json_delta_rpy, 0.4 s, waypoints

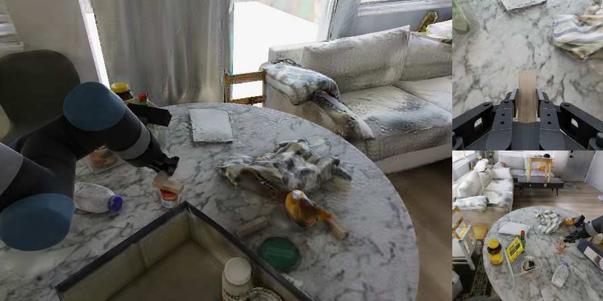R 513 -69 121, 53 14 -84, 26 -97 1, 23. Camera 143 -511 572, 66 47 -58, 58 -82 0

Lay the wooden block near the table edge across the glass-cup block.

{"arm": {"position": {"x": 1.0, "y": 0.1, "z": -11.8}, "rotation": {"roll": -0.1, "pitch": 0.1, "yaw": -0.2}, "grip": 0.13}}
